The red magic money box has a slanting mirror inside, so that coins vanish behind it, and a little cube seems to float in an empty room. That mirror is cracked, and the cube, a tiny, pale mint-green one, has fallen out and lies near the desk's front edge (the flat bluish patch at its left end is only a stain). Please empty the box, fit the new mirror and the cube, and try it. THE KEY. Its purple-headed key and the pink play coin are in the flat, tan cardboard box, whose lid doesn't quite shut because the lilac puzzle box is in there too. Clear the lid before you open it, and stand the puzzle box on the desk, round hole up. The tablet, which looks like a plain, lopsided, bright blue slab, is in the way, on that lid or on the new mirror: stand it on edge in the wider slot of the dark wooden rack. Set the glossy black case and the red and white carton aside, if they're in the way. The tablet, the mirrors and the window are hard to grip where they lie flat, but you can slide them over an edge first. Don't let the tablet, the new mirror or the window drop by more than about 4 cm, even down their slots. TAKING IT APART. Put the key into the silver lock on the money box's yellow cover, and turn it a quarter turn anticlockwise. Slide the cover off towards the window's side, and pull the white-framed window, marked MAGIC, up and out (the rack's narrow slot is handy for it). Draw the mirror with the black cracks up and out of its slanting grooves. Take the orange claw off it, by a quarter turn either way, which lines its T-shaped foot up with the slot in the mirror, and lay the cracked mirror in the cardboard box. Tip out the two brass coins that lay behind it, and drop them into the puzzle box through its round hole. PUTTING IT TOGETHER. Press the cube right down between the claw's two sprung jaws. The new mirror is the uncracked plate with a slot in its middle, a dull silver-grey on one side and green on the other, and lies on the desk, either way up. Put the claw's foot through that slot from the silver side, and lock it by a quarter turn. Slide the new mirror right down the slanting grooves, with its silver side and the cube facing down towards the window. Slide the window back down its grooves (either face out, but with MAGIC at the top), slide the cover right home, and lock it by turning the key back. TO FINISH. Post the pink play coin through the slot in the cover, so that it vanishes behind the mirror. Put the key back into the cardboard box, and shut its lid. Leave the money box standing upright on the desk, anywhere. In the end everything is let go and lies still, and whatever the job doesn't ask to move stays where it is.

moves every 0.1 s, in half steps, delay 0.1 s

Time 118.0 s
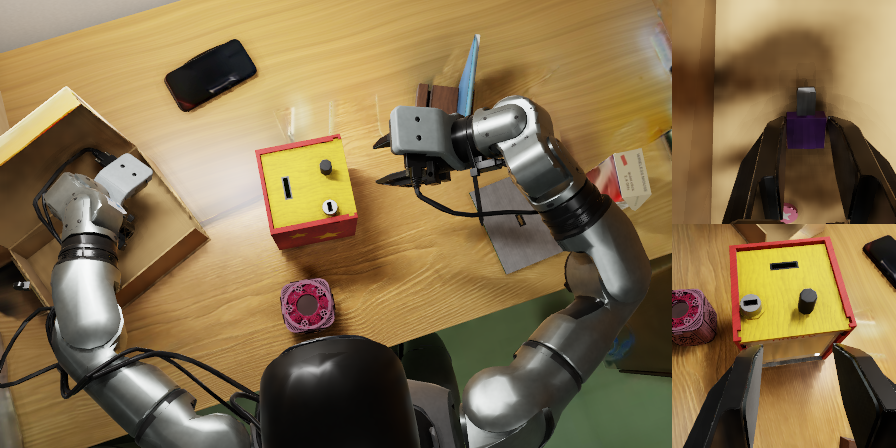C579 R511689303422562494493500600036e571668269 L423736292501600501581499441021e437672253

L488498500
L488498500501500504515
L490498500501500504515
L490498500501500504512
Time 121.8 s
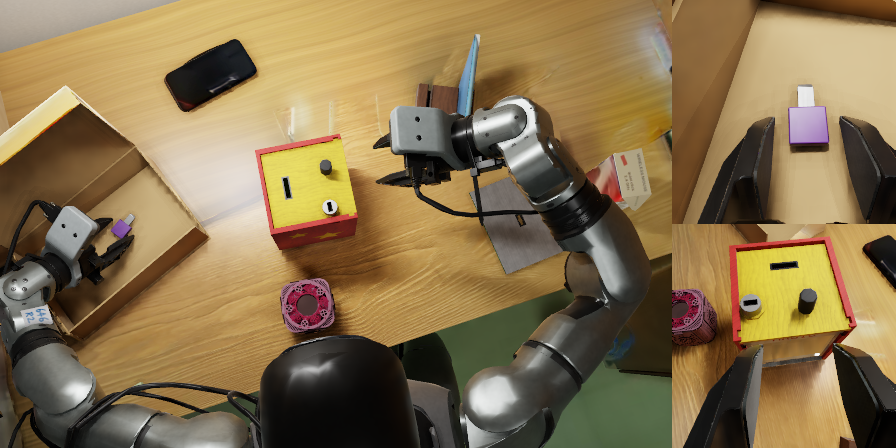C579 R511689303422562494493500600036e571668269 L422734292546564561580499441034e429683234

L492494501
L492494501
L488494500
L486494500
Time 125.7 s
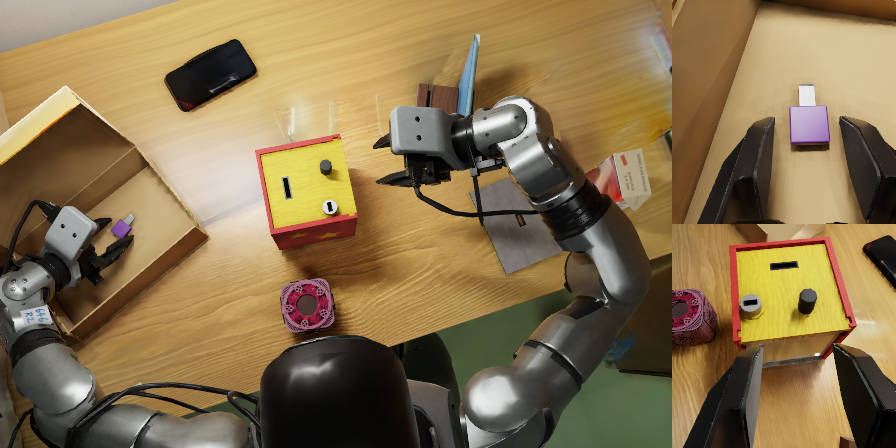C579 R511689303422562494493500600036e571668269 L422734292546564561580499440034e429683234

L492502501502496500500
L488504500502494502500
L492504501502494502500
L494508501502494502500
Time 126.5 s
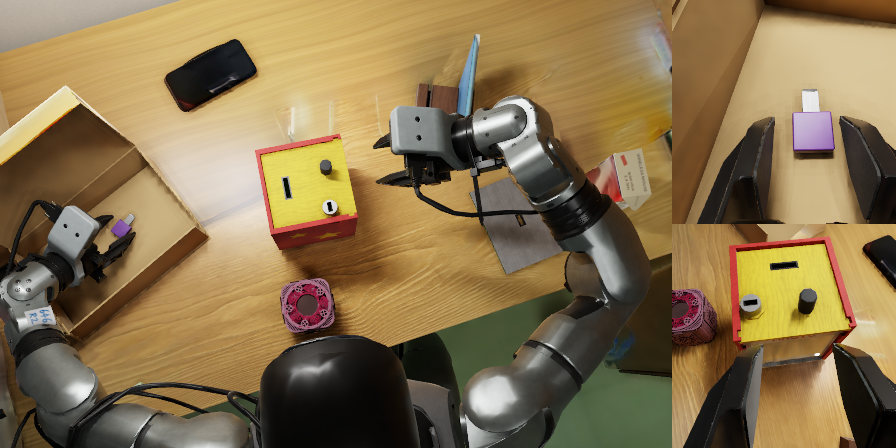C579 R511689303422562494493500600036e571668269 L423735293545563564581501442035e429684235

L496498497
L494500497
L494500497
L492500499
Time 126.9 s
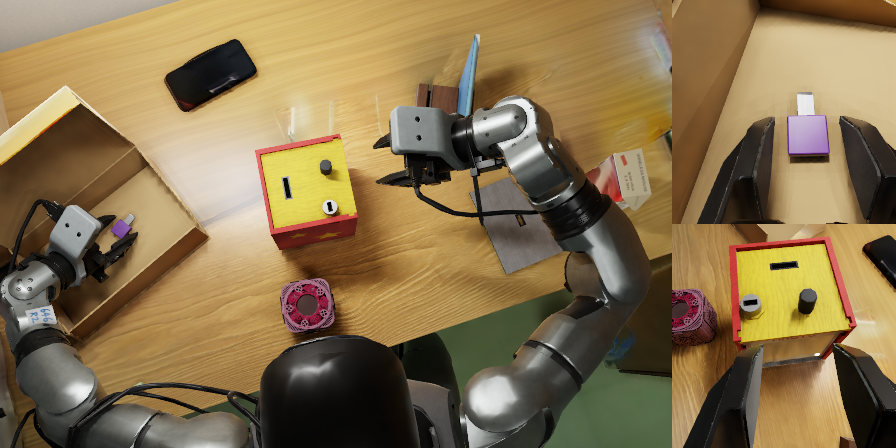C579 R511689303422562494493500600036e571668269 L423735293546563563581500441035e429684234

L492500499
L492500499
L492500499500498502465
L494500499500498502465
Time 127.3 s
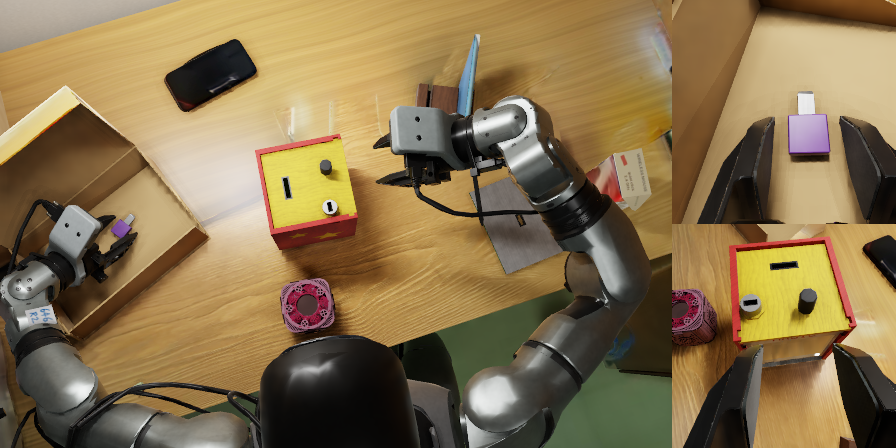C579 R511689303422562494493500600036e571668269 L423735293546563563581500441028e429684235

L494500499500498502479
L494500497500498502479
L492500497500498502479
L492476497
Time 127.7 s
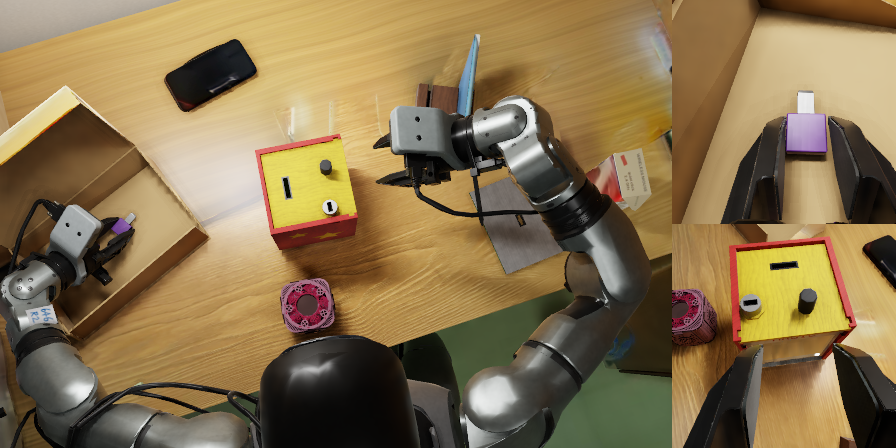C579 R511689303422562494493500600036e571668269 L424735294546562563581500441021e429682234

L492454497
L498440500
L504438503
L507442505504502501490
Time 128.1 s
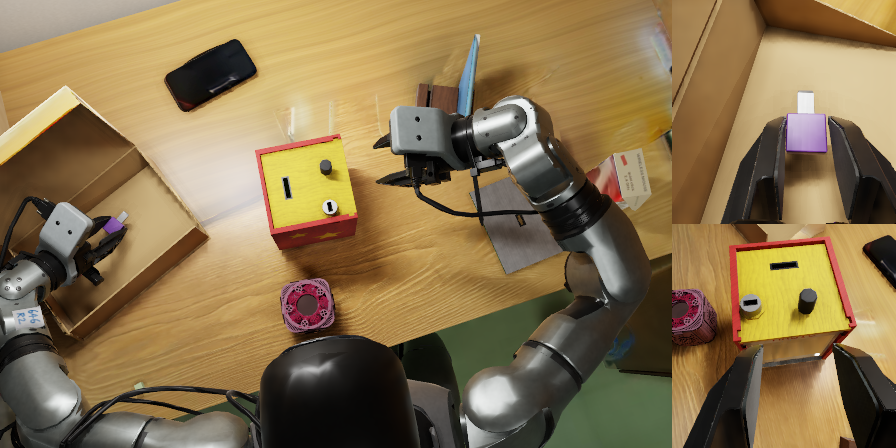C579 R511689303422562494493500600036e571668269 L423726293545564562581500441021e426676231

L511446508508504503490
L519450518513508508490
L526450523518512513490
L538454525523520520490
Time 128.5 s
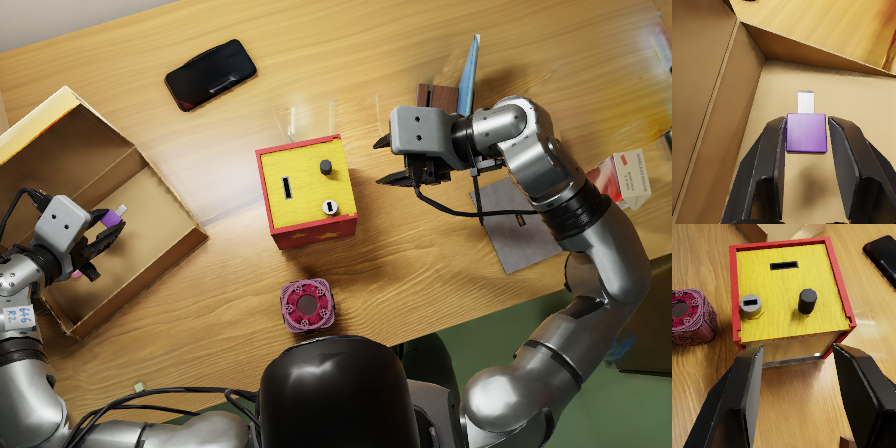C579 R511689303422562494493500600036e571668269 L426719294546563563578505438021e425671228

L544452526528524523490
L548454527532526526490
L546458526534526526490
L546462525534526524490
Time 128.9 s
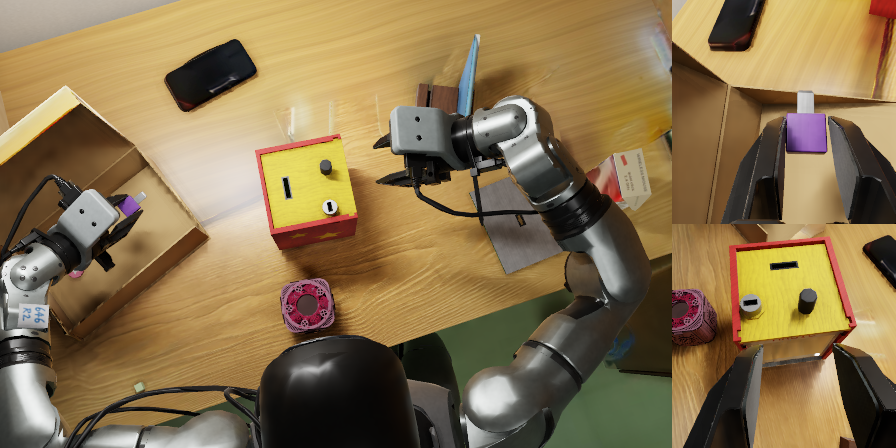C579 R511689303422562494493500600036e571668269 L435713298547559565565526429021e425668227

L545462522534528524490
L542462518534528526490
L540462515534528526490
L540464513534528526490
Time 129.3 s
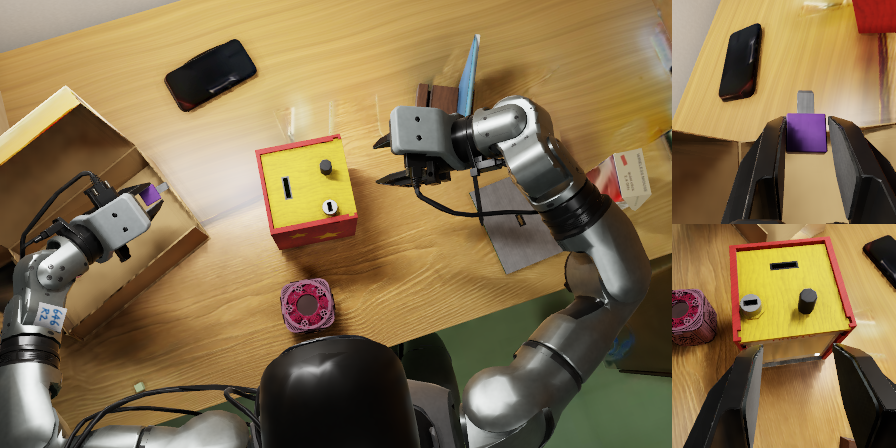C579 R511689303422562494493500600036e571668269 L442710300550555567550545426021e425668227

L541462511534528524490
L539464509534528524490
L537464507534528524490
L535464506532528524490
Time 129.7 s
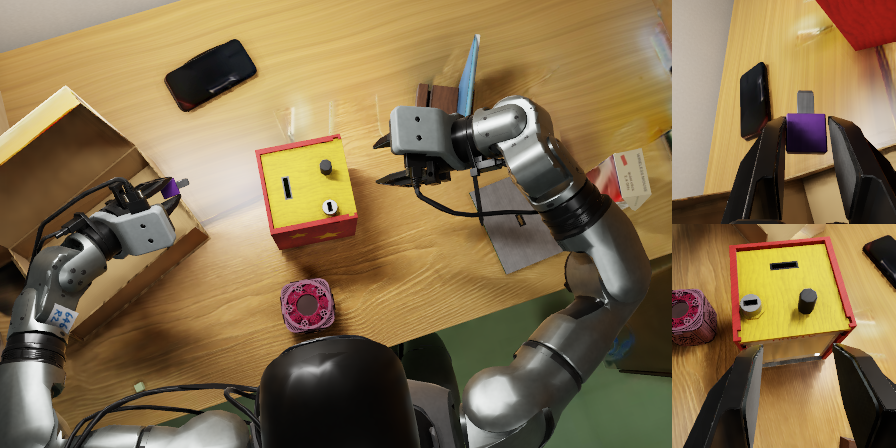C579 R511689303422562494493500600036e571668269 L449706301554551567529563428021e425667227

L538466505532528524490
L536466502532528524490
L538468501533530522490
L536468500533530522490
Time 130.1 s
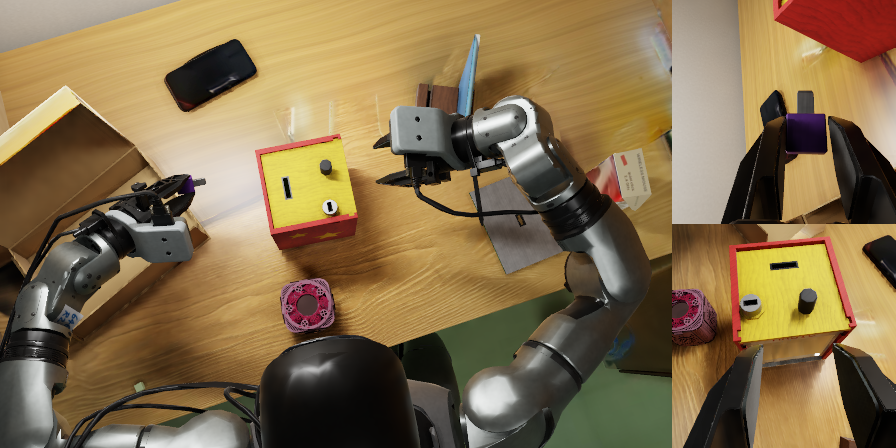C579 R511689303422562494493500600036e571668269 L455703301558549566507577437021e425667228

L536468500533530522490
L535468500533530522490
L535468498533532522490
L533470498533532522490
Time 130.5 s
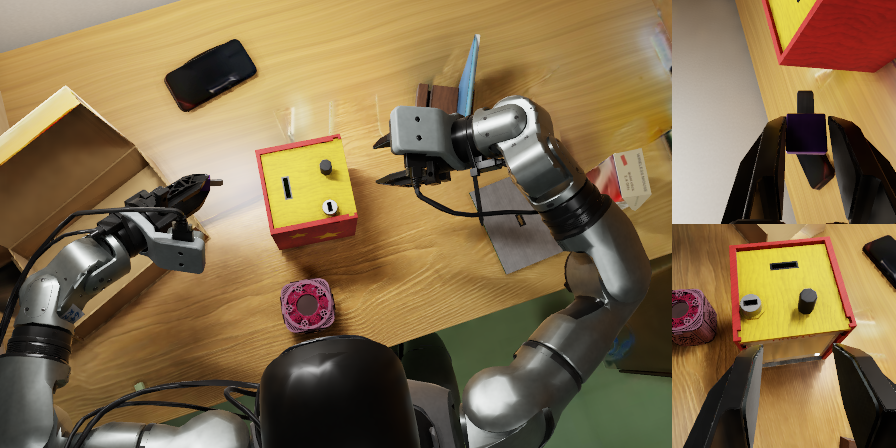C579 R511689303422562494493500600036e571668269 L461699300563546563485586452021e425667229

L531472497531530522490
L531474497531530522490
L531472497531530522490
L531474495531532522490
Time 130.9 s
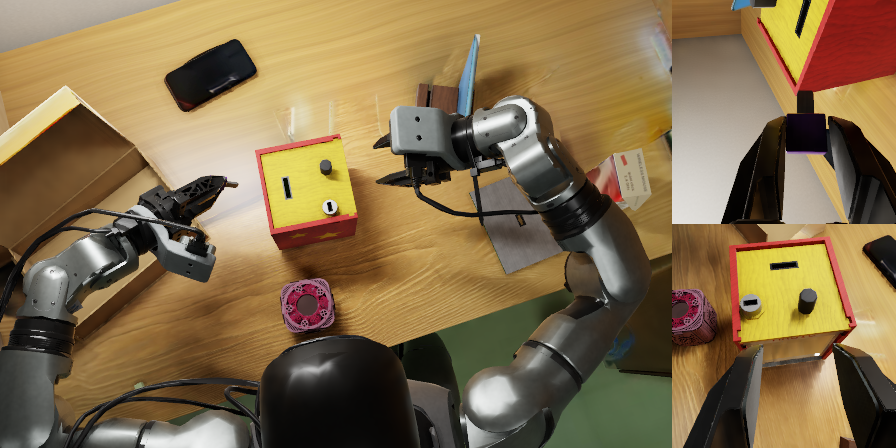C579 R511689303422562494493500600036e571668269 L466697299568545558466589471021e426667231

L529474497531530522490
L529476497531530522490
L529478497531530522490
L531478495529532521490
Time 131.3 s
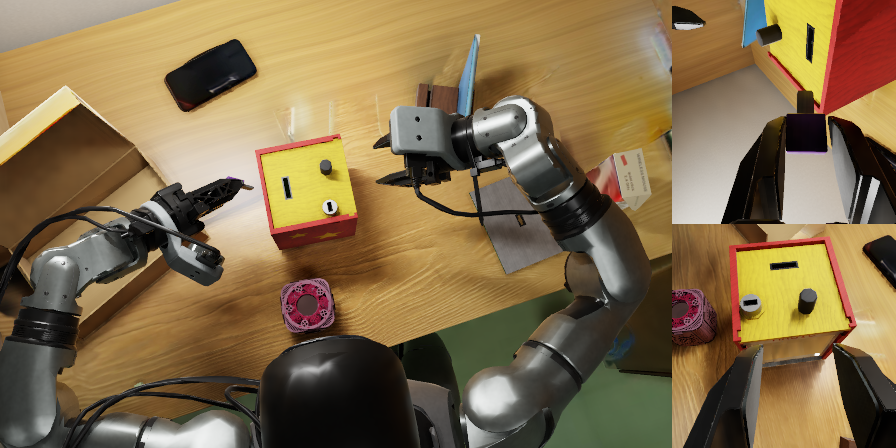C579 R511689303422562494493500600036e571668269 L472694298573546551449586496021e426668234

L529480495529532521490
L527480495529532521490e506510523
L527482497529532521490e508510524
L527480497529532521490
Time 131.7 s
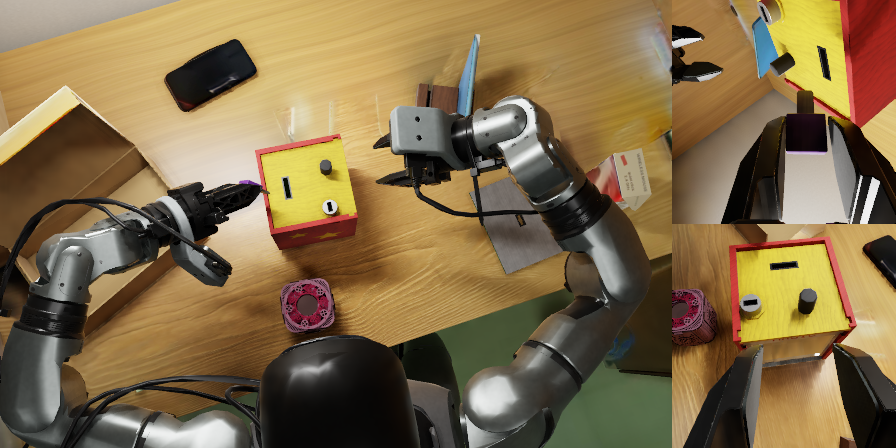C579 R511689303422562494493500600036e571668269 L477693297576548544440578518021e427668237

L523484498529530521490
L514488499518520513490
L514488499516518513490
L516486499516520511490
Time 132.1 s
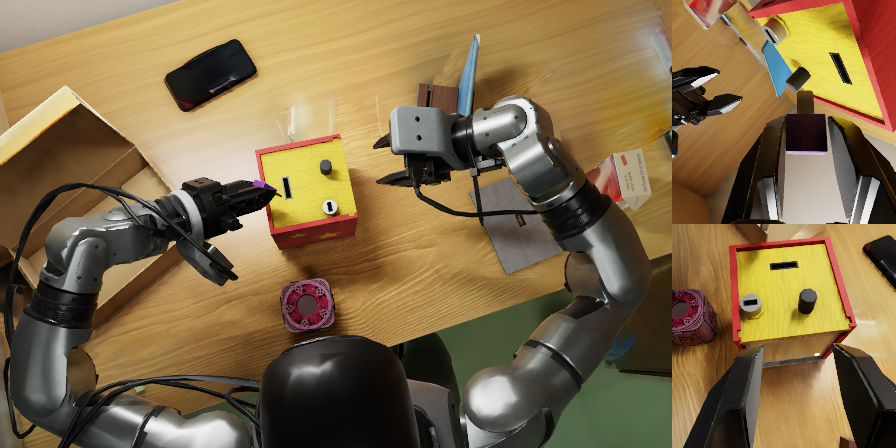C579 R511689303422562494493500600036e571668269 L481692296577552538436568537021e429669241

L516486499518520511490
L510490500513512508490
L508488499511512506490
L512488500513514506490
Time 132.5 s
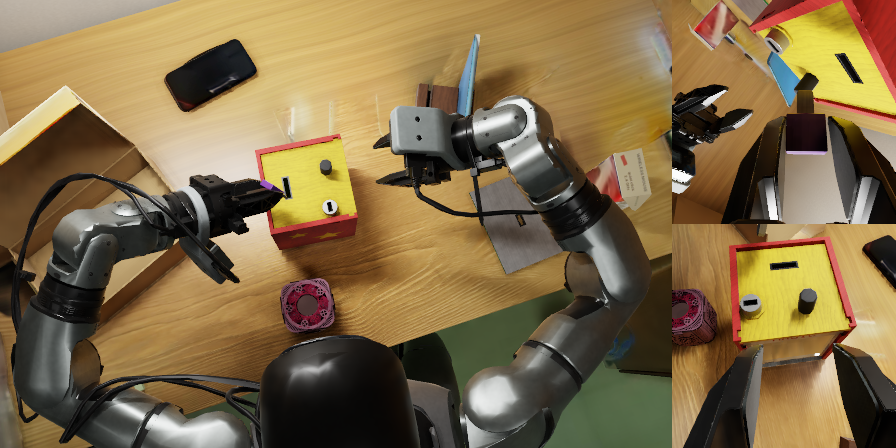C579 R511689303422562494493500600036e571668269 L483692295577554534436560548021e430669243

L514488500515516509490
L514488500515516509490
L510488500511512506490
L506490501508506503490
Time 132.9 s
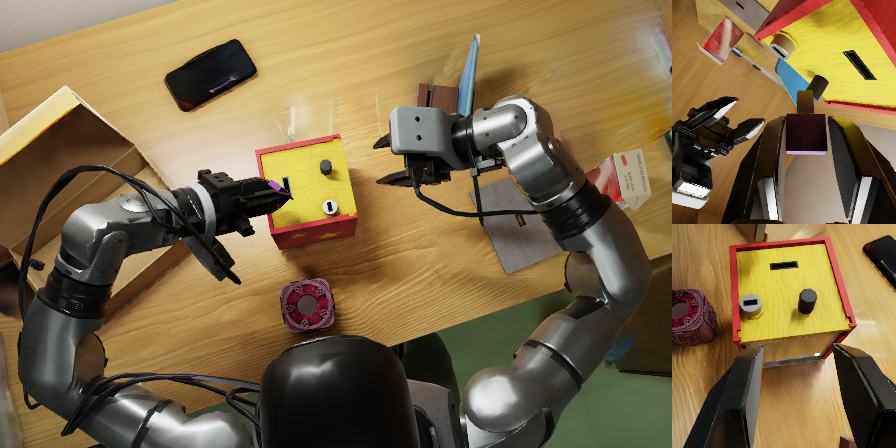C579 R511689303422562494493500600036e571668269 L485691295577557530438553558021e431669245

L504490501
L504488501
L502488502
L502488502
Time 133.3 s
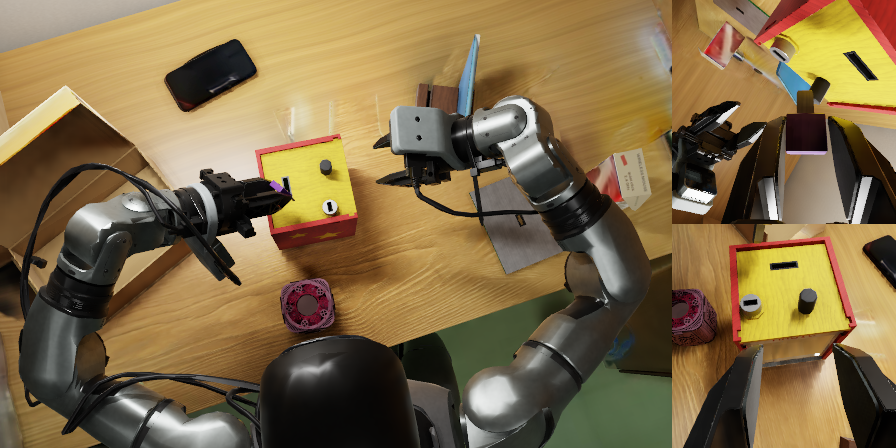C579 R511689303422562494493500600036e571668269 L485692295577557530438553558021e431669245

L502488502
L504488503
L504488503
L504488503
L504488503
L504488503
L502490500
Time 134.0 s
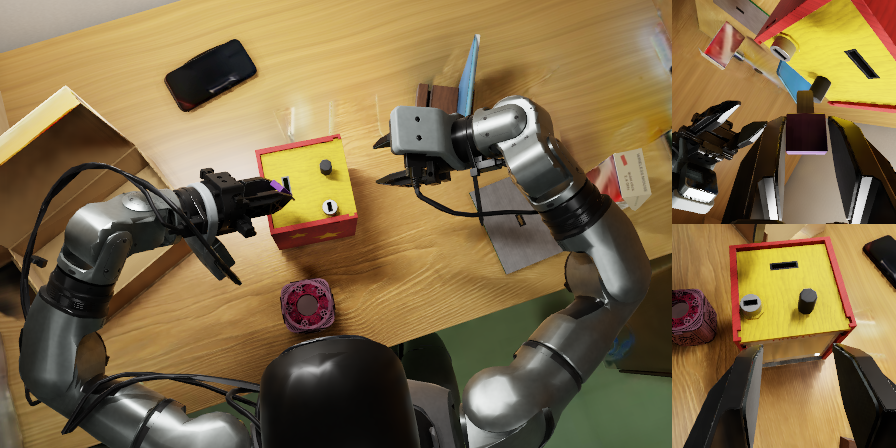C579 R511689303422562494493500600036e571668269 L485691295577557530438552559021e431669245

L500494500
L500496500
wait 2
L511496498509512508490
L521496496516524515490
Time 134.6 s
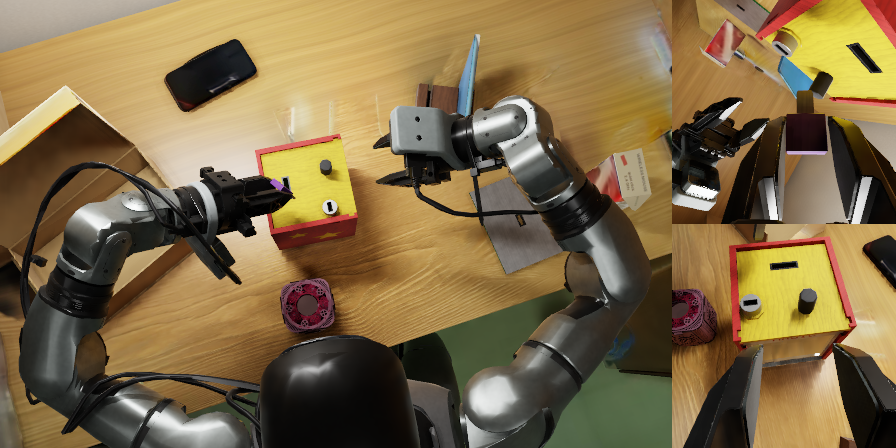C579 R511689303422562494493500600036e571668269 L486690295577556530439551560021e431668246

L523502496522532522490
L519508495520532524490
L519510497522532524490
L519508497522532524490
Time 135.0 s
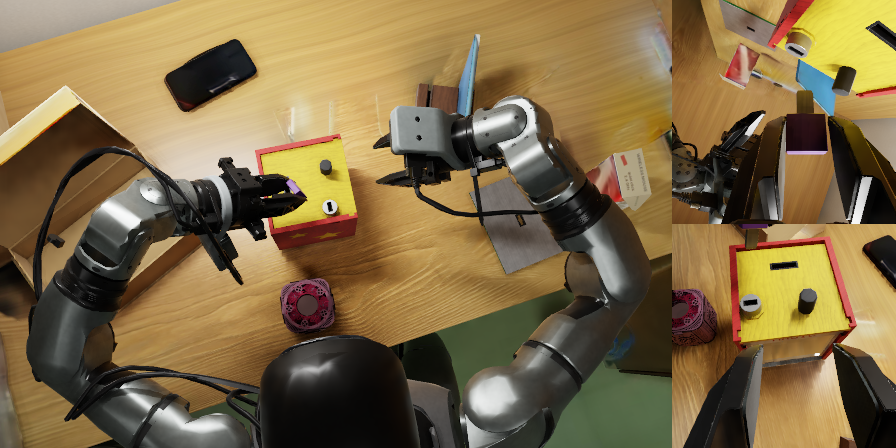C579 R511689303422562494493500600036e571668269 L491689294576562522449535578021e434666250

L519510497522532524490
L519510497522532524490e514466513
L518510499522532524490e514462511
L519512497520532524490
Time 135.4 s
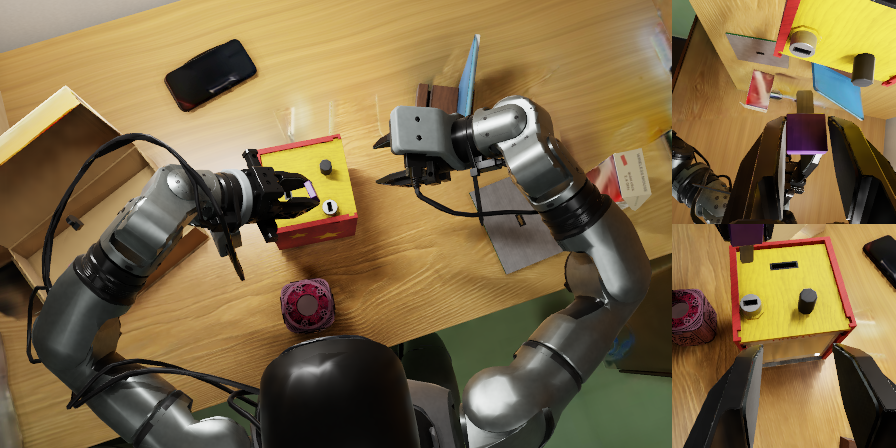C579 R511689303422562494493500600036e571668269 L495688294571569517463516591021e437661253

L517516497518532526490
L517514497518530524490
L508514499511522516490
L500522500505510509490
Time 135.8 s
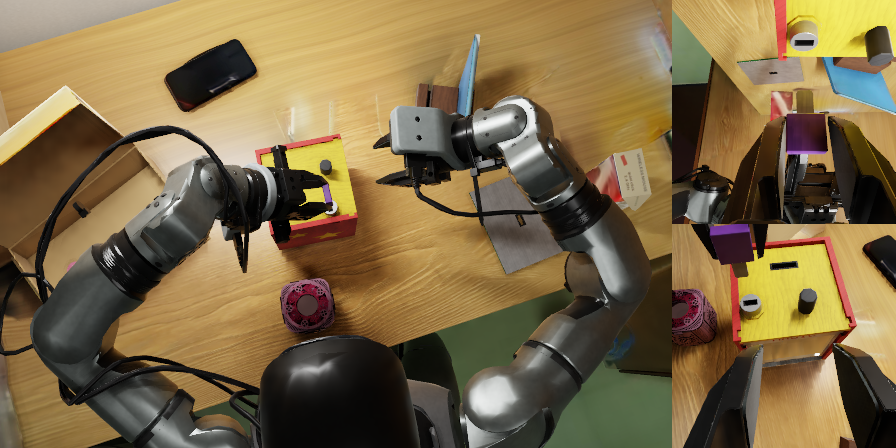C579 R511689303422562494493500600036e571668269 L498689293565575513478502598021e439654254

L495520503
L497518504
L495518505e503486496
L495518505e503482494
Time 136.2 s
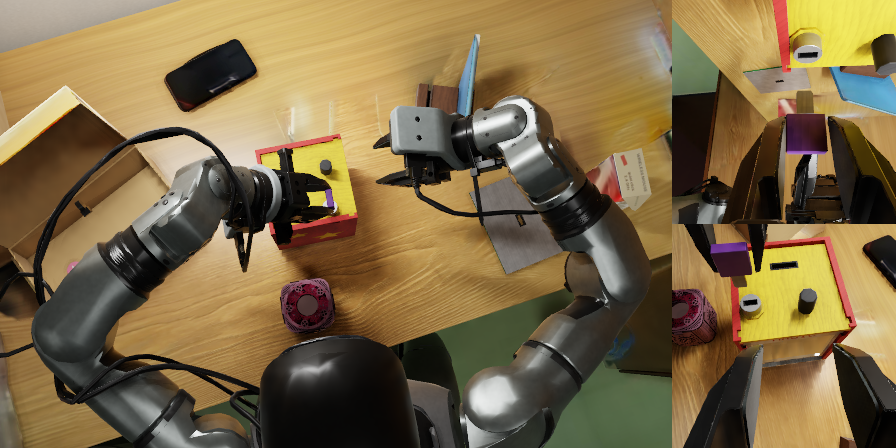C579 R511689303422562494493500600036e571668269 L498691293563577511482501598021e440653254

L498516502
L495514503
L497506504
L497504504
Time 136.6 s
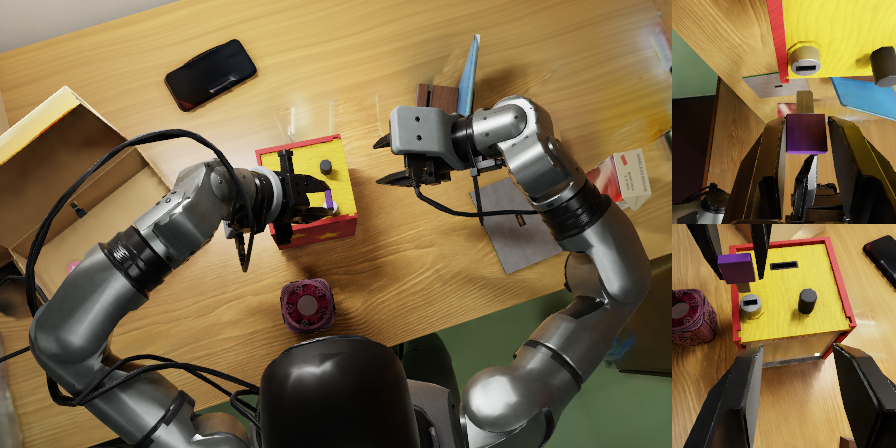C579 R511689303422562494493500600036e571668269 L498693293563577511482501598021e441651254

L497504504
L497504504
L497504504
L497504504
L495504503
L495504503
L498502502
L497502504
L498502502
L498502502
L498502502
L498502502
L498502502
L498502502
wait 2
L498504502498498500490
L498506500
L500506500
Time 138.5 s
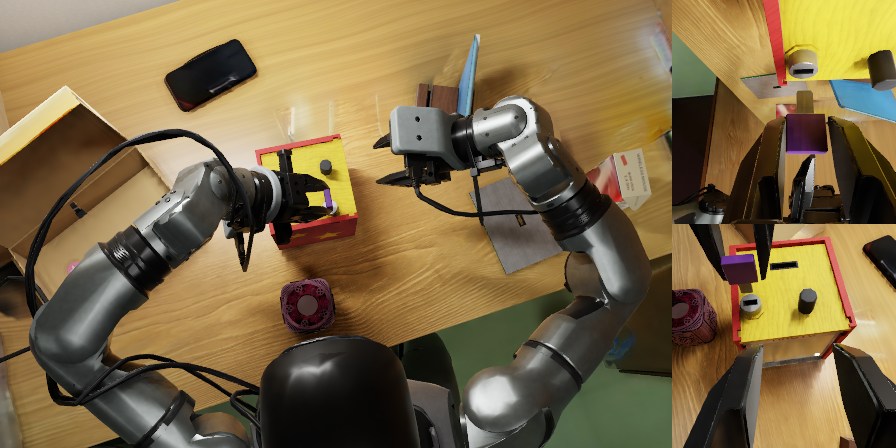C579 R511689303422562494493500600036e571668269 L498694293563577512481501598021e441651254

L500506500
L500506498e507482497
L502506498e507480497
L502508498
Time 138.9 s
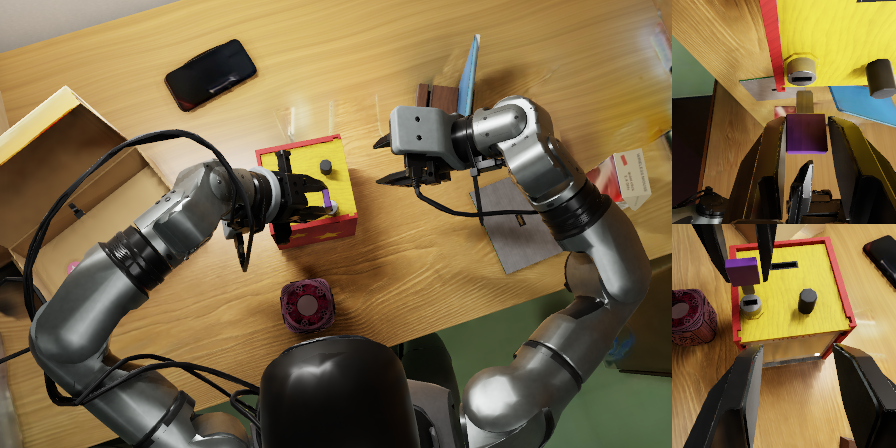C579 R511689303422562494493500600036e571668269 L498695293563577512480501598021e441651254

L502510498
L502506498
L502506498
L504506499e506488499
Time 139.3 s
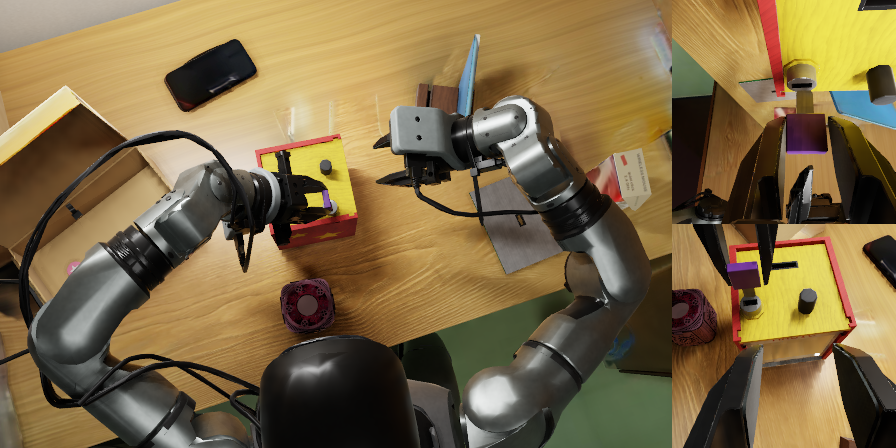C579 R511689303422562494493500600036e571668269 L498696293563577512480501598021e441649253

L504502499e506488499
hold
hold
hold
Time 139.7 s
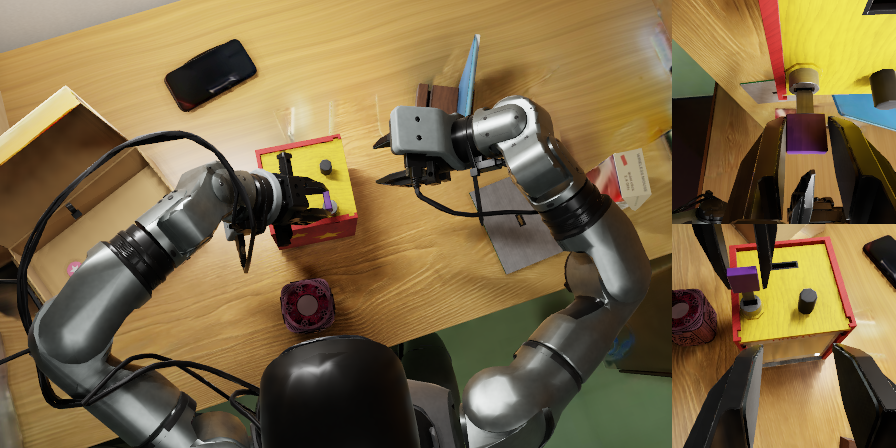C579 R511689303422562494493500600036e571668269 L498697293563577511480502598021e442648253

hold
L502500500
hold
hold
hold
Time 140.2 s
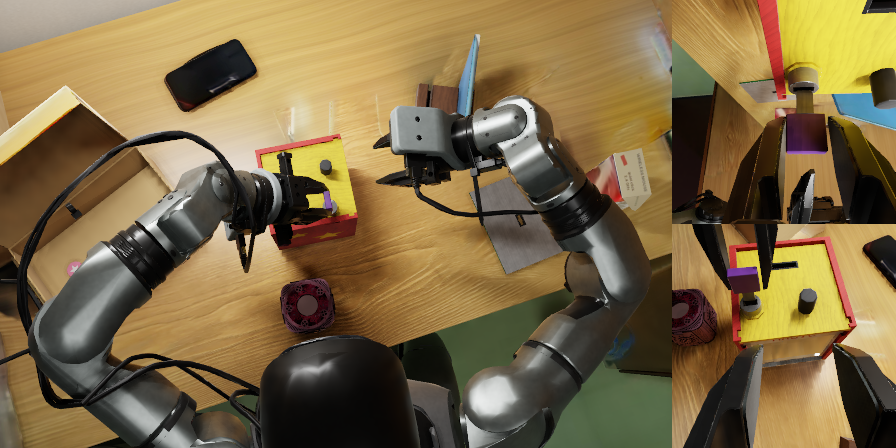C579 R511689303422562494493500600036e571668269 L498697293563577512480501598021e442648253

L502502500e508486499
Le510484500
L500504500
L498506500
hold
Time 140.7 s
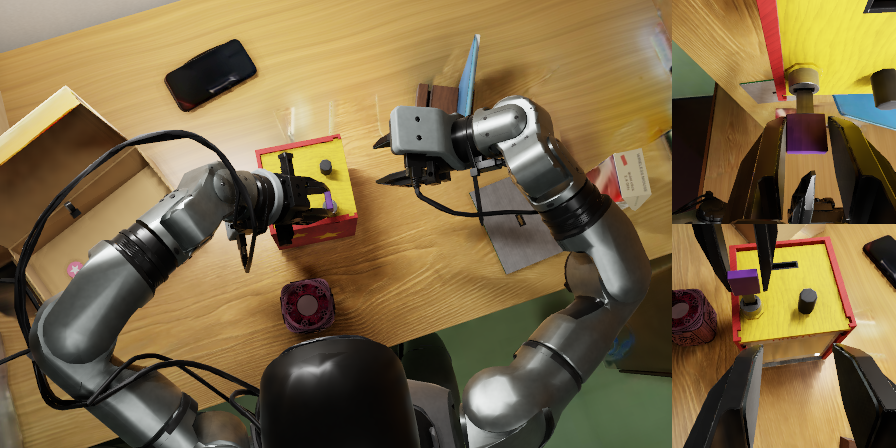C579 R511689303422562494493500600036e571668269 L498697293563577512480501598021e443646253

L500504500
hold
L500504498
L498508500e508490501
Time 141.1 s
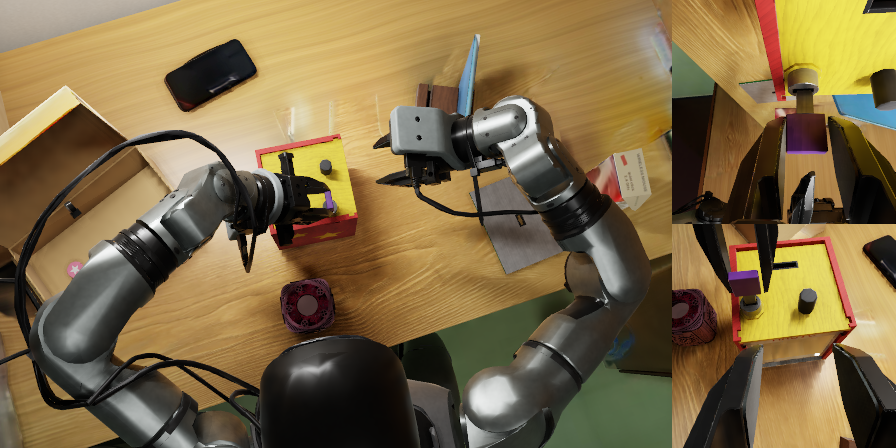C579 R511689303422562494493500600036e571668269 L498697293563577512480501598021e443646253

L498514498e508490501
L498514500
L498514500
L500514500
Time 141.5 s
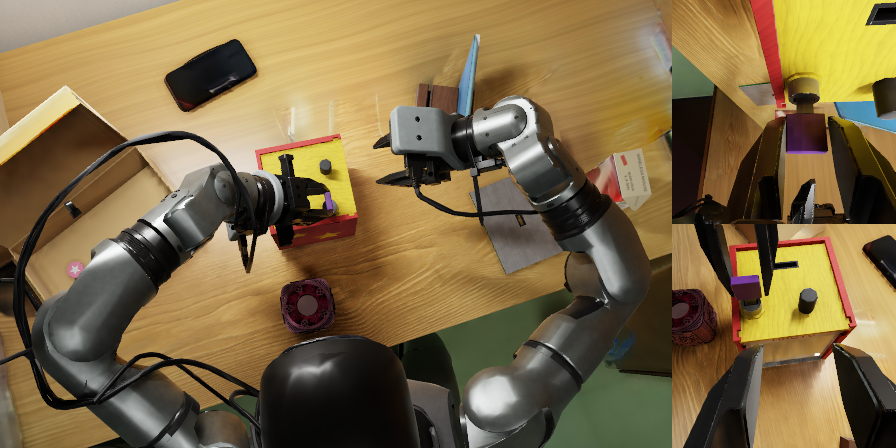C579 R511689303422562494493500600036e571668269 L498699293563577512481501598021e444645254

L498514500
L498510500
L498504498
L498504498
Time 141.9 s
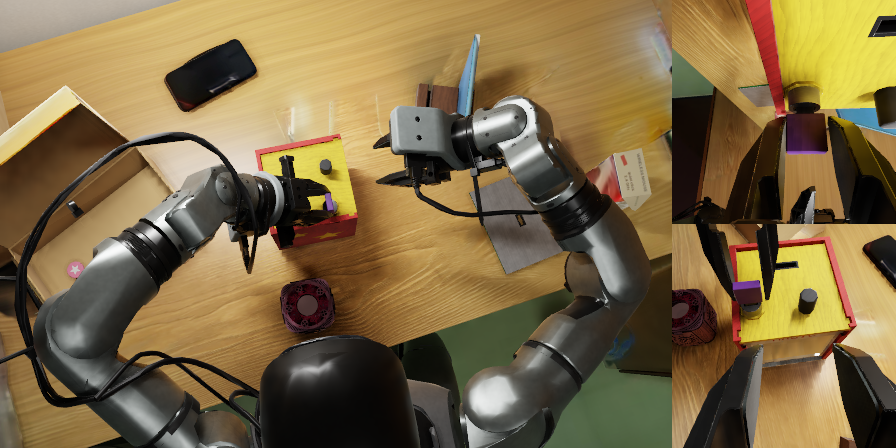C579 R511689303422562494493500600036e571668269 L498700293563577512480501598021e444646254

L498504498
L498504498
L498504500
L498504500
L498504498
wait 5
L498502500500486502490
L498502500498470500490
L498502500498456502490
L498502500498454502490
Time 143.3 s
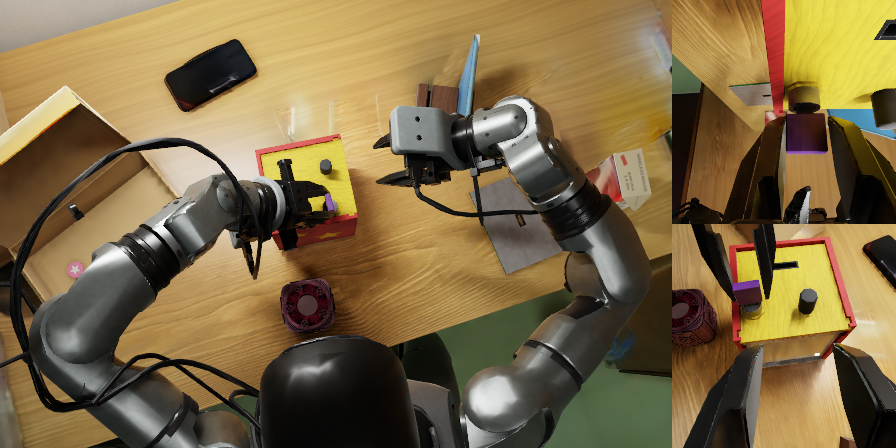C579 R511689303422562494493500600036e571668269 L498700293562576519470501596021e443645253

L498502500498454502490
L498502500498454500490
L498502500498454500490
L498502500498454500490
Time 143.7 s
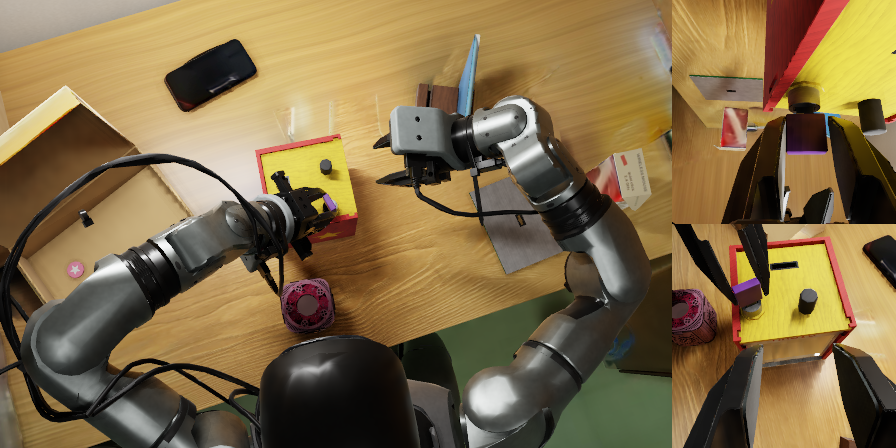C579 R511689303422562494493500600036e571668269 L498700293554576535445501584021e443643251

L498502500498454500490
L498502500498452500490
L498502502498452500490
L498502502498452500490
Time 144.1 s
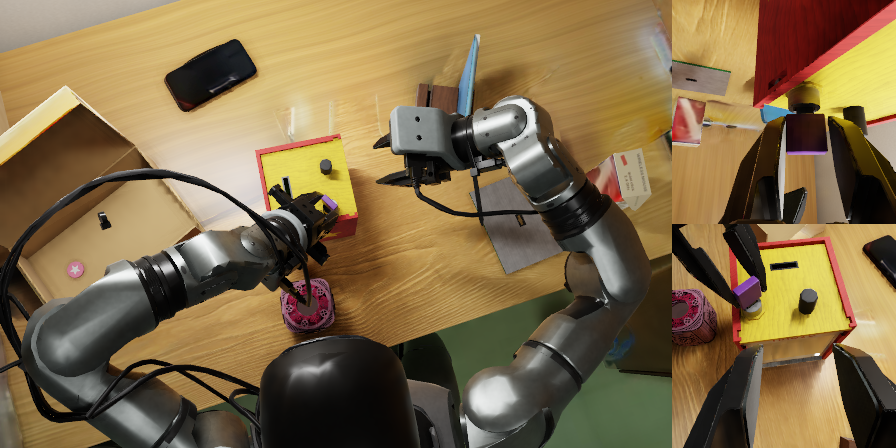C579 R511689303422562494493500600036e571668269 L498700293543576548424502565021e444643251

L498502502498454500490
L496502501498452500490
L496502501498452500490
L496502501498452498490
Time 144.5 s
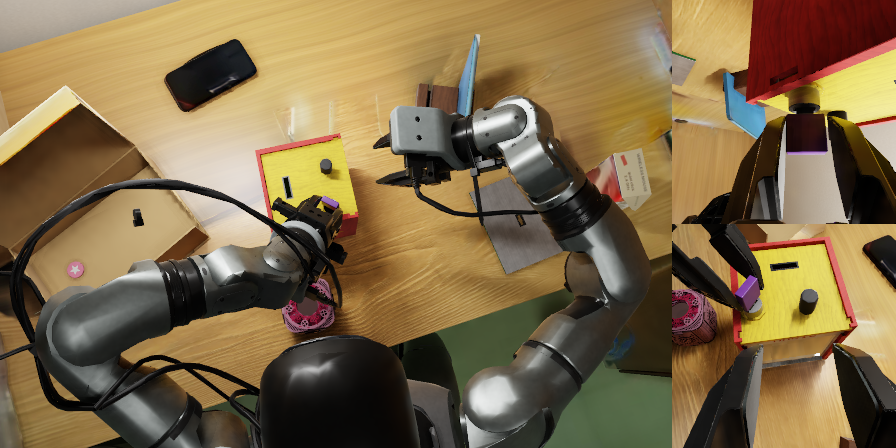C579 R511689303422562494493500600036e571668269 L498700294526577559408501539021e448642254

L496502501498452498490
L496502499498452498490
L496502501498450498490
L496502501499452496490
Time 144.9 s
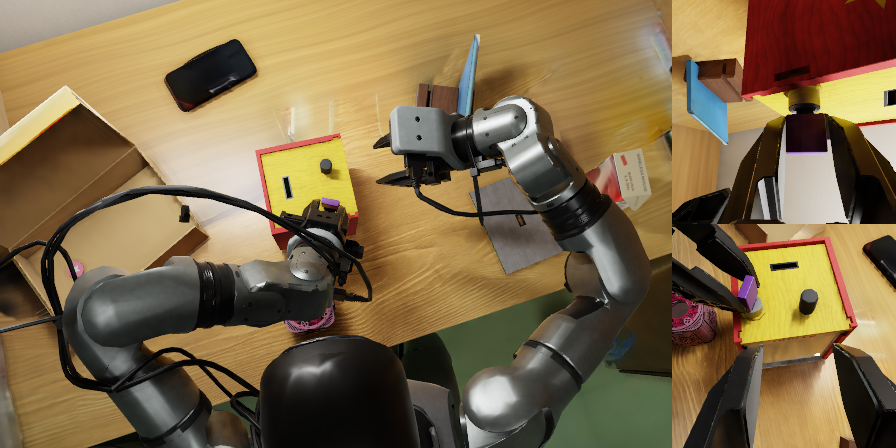C579 R511689303422562494493500600036e571668269 L498700293511576564401501516021e453642258

L496502501499452496490
L496502501498452498490
L496502501498450498490
L494502501498450498490
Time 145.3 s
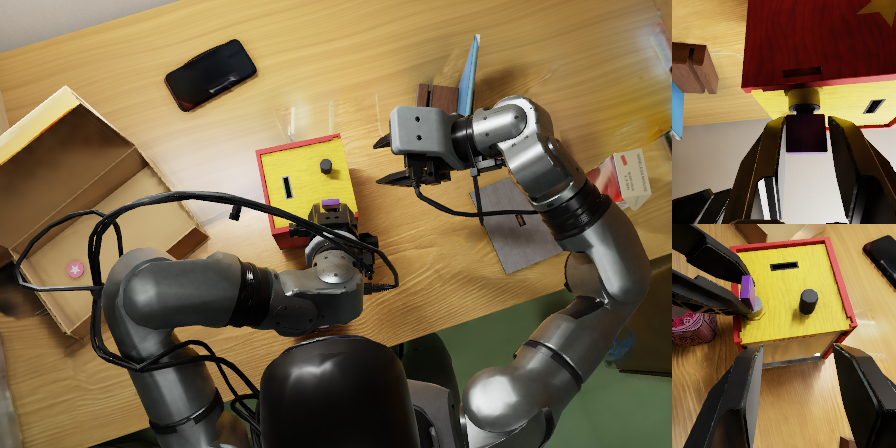C579 R511689303422562494493500600036e571668269 L498700293493576564401501489021e461644262

L494502501499466496519
L496502501499484496519
L498500502498494498515
L499496504
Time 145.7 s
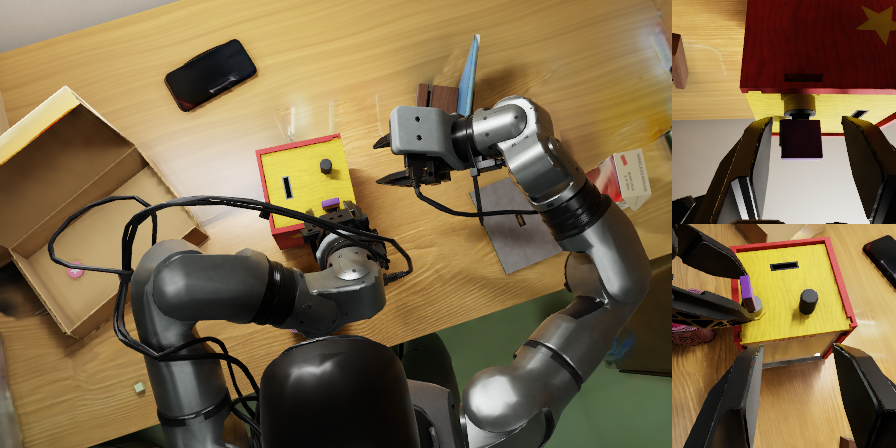C579 R511689303422562494493500600036e571668269 L498701293483577561404501472038e466645264

L501498504
L502498502
hold
hold
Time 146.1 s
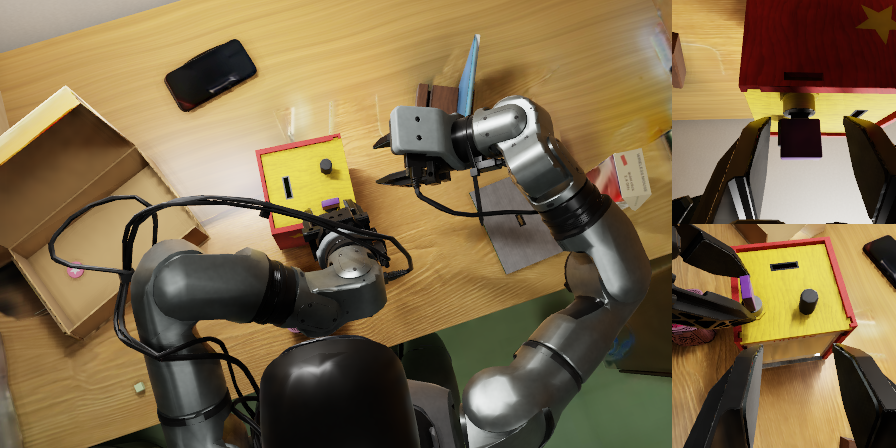C579 R511689303422562494493500600036e571668269 L497701293482577561404501471039e466644263

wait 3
L502474502
L502450500
L497448504496492489500
L493462507488484478500e472474477
L488472510485478469500e467480478
